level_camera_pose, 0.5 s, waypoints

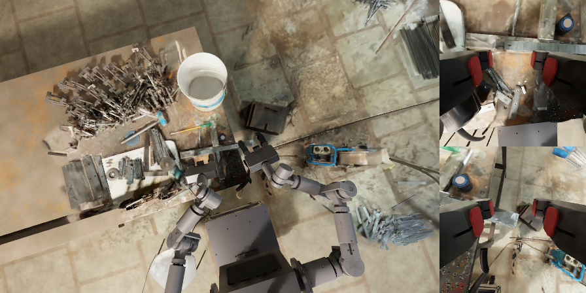R 199 1386 177, -17 80 58, 91 -11 41, 106. L -119 1380 45, -7 93 36, 98 0 18, 106. Camera 1420, 0 100 9, 100 0 0
R550847294483580558591489541106 L470845261493593536598500518106

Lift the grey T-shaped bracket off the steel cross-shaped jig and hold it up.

R550847294483580558591490540106
